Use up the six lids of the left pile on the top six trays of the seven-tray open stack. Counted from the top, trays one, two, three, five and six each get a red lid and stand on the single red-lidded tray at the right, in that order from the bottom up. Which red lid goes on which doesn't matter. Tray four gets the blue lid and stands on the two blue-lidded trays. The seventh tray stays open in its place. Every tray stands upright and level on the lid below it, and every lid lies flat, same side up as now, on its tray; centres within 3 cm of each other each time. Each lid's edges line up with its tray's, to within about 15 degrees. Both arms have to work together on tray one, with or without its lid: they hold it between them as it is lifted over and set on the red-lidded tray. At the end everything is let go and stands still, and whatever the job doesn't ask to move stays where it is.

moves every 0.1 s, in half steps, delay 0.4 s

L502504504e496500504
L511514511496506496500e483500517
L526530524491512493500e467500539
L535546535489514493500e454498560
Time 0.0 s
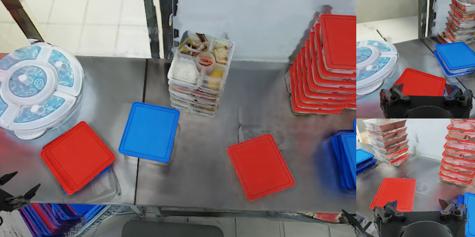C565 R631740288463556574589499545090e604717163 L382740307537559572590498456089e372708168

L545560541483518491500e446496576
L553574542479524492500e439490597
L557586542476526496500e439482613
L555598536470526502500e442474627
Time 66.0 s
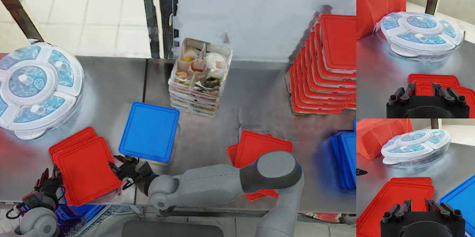C565 R434781333431553549566519573030e569700300 L382777325475561575588482544035e349689208

R502528496 L498532498
R502526496e502528494 L498530496
R500528496e503530492 L498532498
R502528498 L498536498
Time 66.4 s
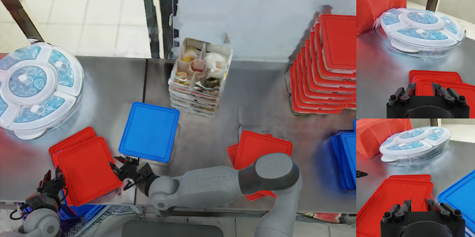C565 R434785333431553549566520572030e569704299 L383782325475561575588482544035e348689213

R502524498 L498532498
R502526496 L498530496
R500528494 L498532498
R500530496 L498534498
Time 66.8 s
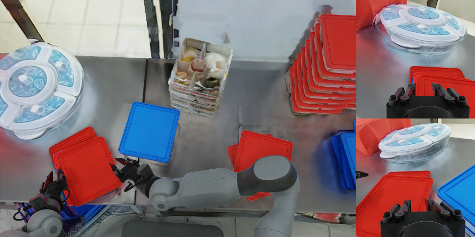C565 R434790333431553549566519572030e569708298 L383788325475561575588482544035e348689218

R500526496e501526492 L498532496
R502526496e503530490 L498532496
R502526496 L498534496
R502528498 L498534498
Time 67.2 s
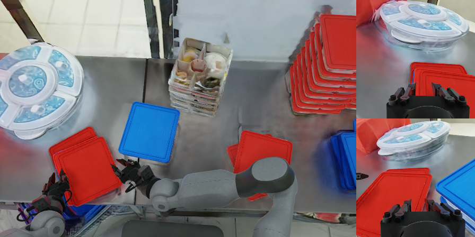C565 R434794333431553549566520572030e568711298 L383793325475561575588482544035e348690224

R500522498 L498528496
R498520494 L500522498
R496520494 L500522498
R491518489e495526492 L506518502
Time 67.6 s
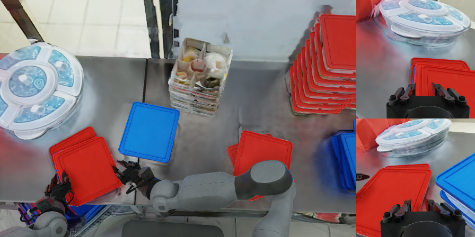C565 R434799333431553549566519572030e568715296 L383799325475561575588482544035e348690230

R485516487e493528490 L512516505
R481508487 L516510505
R479504490 L516506503
R479500492 L516504501
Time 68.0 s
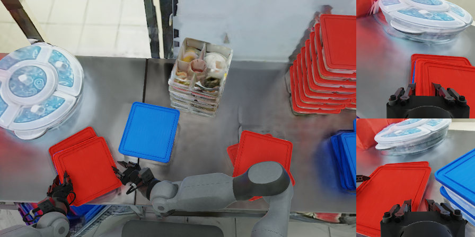C565 R434802333431553549566519572030e567717296 L383802326475561575588482544035e348691235

R481500493 L518502501
R485492491e500516494 L518496501
R487484487e505514492 L518488499
R493444490 L522446504
